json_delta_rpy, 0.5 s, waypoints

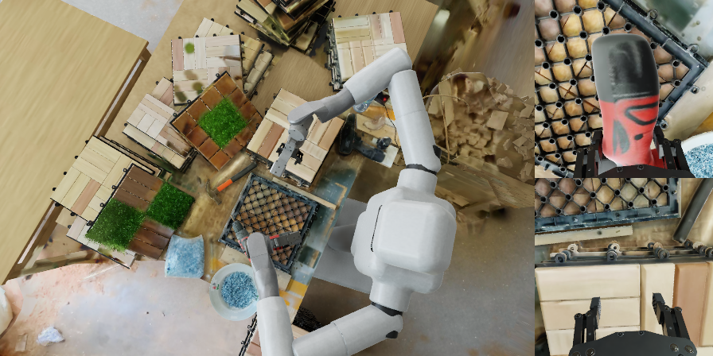R 375 -196 176, 5 20 -98, 98 -19 1, 60. L 359 134 110, -9 -4 -99, -53 85 1, 56. Camera 364 106 1470, 5 -16 -99, -96 -29 0

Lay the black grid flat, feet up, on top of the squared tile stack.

{"right": {"position": {"x": -4.2, "y": 194.3, "z": -64.7}, "rotation": {"roll": -0.2, "pitch": 0.4, "yaw": 2.7}, "grip": 0.83}, "left": {"position": {"x": 35.1, "y": 132.5, "z": 6.6}, "rotation": {"roll": -0.3, "pitch": -0.7, "yaw": 0.3}, "grip": 0.21}}
